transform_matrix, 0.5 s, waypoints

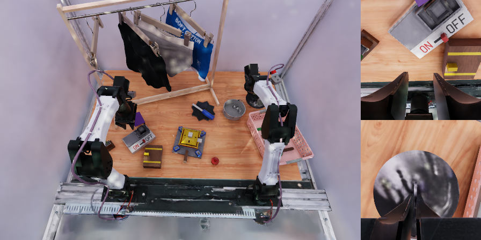R 504 -361 94, 35 -62 -70, -89 -45 -5, 4. L 273 292 161, 18 -1 -98, -1 -100 1, 33. Camera -165 40 956, 51 2 -86, 2 -100 -1
right matrix: 0.281 -0.892 0.354 0.504 -0.640 -0.449 -0.624 -0.361 0.715 -0.051 -0.697 0.094; gripper: 0.004
left matrix: 0.984 -0.012 0.178 0.273 -0.011 -1.000 -0.012 0.292 0.178 0.010 -0.984 0.161; gripper: 0.033

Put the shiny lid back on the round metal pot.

right matrix: 0.077 -0.791 0.607 0.507 -0.603 -0.522 -0.603 -0.321 0.794 -0.320 -0.517 0.185; gripper: 0.000
left matrix: 0.918 -0.329 0.220 0.278 -0.308 -0.943 -0.125 0.294 0.249 0.047 -0.967 0.178; gripper: 0.032
